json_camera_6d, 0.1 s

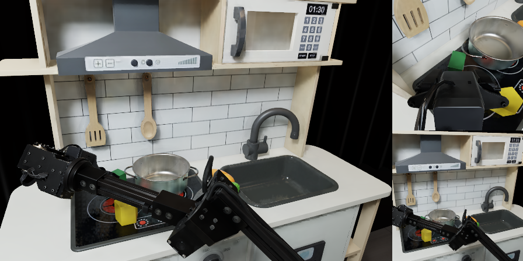R -183 91 561, 30 31 90, 92 15 -36, 47. Camera 352, 3 -93 -37
{"arm": {"position": [-0.183, 0.091, 0.561], "rotation": [0.243, -0.941, 0.238, 0.922, 0.148, -0.357], "gripper": 0.047}}

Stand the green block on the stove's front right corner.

{"arm": {"position": [-0.179, 0.099, 0.576], "rotation": [0.257, -0.933, 0.250, 0.917, 0.154, -0.369], "gripper": 0.048}}
